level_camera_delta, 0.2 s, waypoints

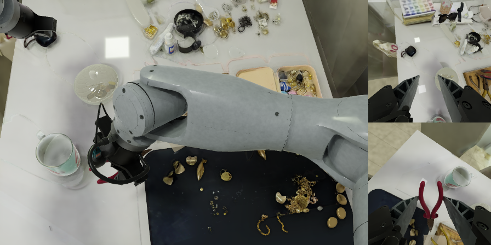R -151 683 223, -43 90 -11, -56 -18 81, 49. L -325 642 524, 6 91 42, 99 -1 -11, 39. Camera 830, 0 90 43, 100 0 0

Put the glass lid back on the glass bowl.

R472488511492509512458 L498499501500500502501
